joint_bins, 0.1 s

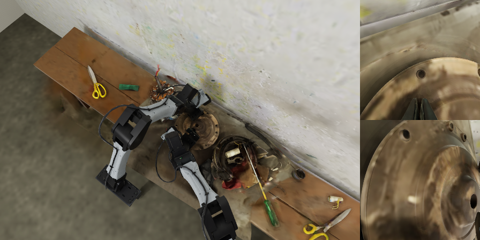R joints 62 140 109 -20 29 -32, 360 181 50, 69 25 -68, 72 -22 66, 98. L joints -6 122 83 -17 21 8, 506 194 55, 47 -42 -78, -41 -88 22, 5. Camera 55 1 1056, 33 24 -92, 58 -81 0

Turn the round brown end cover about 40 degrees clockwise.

130 127 127 127 129 129 255 129 129 139 117 128 128 14
